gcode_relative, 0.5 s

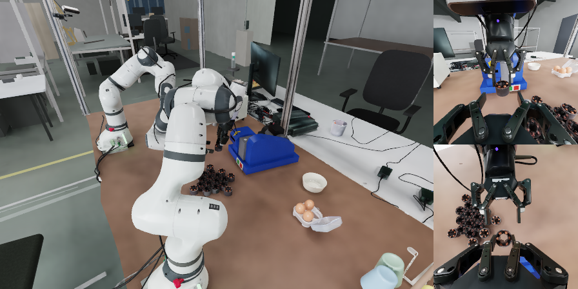R 437 -22 147, -28 10 -96, 31 95 1, 44. L 394 -10 138, 92 -28 -28, -29 -96 -1, 80. Camera -126 -927 853, 43 71 -55, 86 -52 0

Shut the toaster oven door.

T1 G91 G1 X2.3 Y1.2 Z-1.1 A-0.3 B0.2 C-7.3 S3.4
T2 G91 G1 X21.4 Y67.7 Z0.0 A0.0 B0.1 C8.4 S75.4
